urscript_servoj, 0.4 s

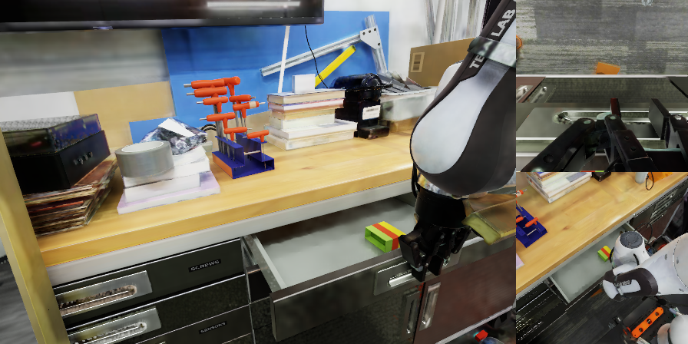R joints -43 -7 51 -164 18 163 -12, 366 22 234, 5 0 -100, -5 100 0, 34. Camera 98 383 576, 91 -23 -34, -27 -96 -8
servoj([-0.7501, -0.1256, 0.8848, -2.8682, 0.3098, 2.8410, -0.2163])
rq_move(156)

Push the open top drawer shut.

servoj([-0.7844, -0.0010, 0.8679, -2.7567, 0.2850, 2.9743, -0.2500])
rq_move(153)
